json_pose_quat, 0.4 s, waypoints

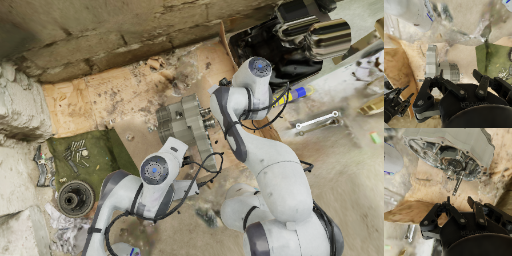R 408 -408 224, 0 15 -99, 98 20 3, 57. L 270 -111 312, 0 -9 -100, 17 98 -9, 88. Camera 247 -168 1318, 11 -6 -99, -44 -90 0
{"right": {"position": [0.408, -0.408, 0.224], "rotation": [0.049, -0.628, -0.775, -0.060], "gripper": 0.057}, "left": {"position": [0.270, -0.111, 0.312], "rotation": [0.003, 0.085, 0.995, -0.044], "gripper": 0.088}}

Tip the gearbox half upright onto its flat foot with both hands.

{"right": {"position": [0.416, -0.400, 0.171], "rotation": [0.158, -0.768, -0.615, -0.080]}, "left": {"position": [0.251, -0.229, 0.231], "rotation": [-0.077, 0.096, 0.990, -0.065]}}
